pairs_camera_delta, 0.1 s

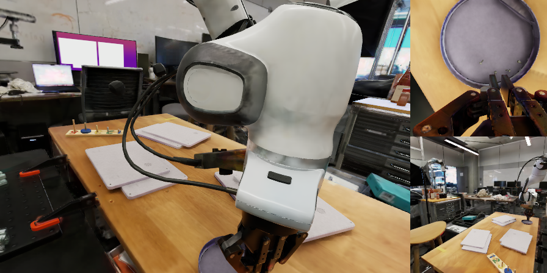R 74 208 316, -9 93 35, 93 -5 37, 7. Camera 333, 8 -94 -34

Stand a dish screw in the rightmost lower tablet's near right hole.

position x=-5 y=-2 z=+13 rotation rx=-0.6 ry=+0.8 rz=+0.0 grip=+1
